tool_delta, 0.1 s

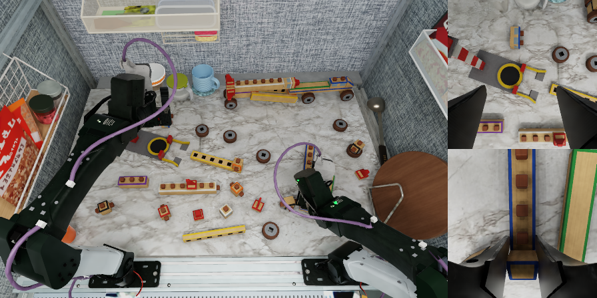R 252 831 344, 16 71 68, 97 2 -24, 32. L -220 598 507, -1 54 84, 100 0 1, 85. Camera 859, -2 84 54, 100 2 0

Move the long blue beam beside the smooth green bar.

R500504501498501500468 L500500500500500500500
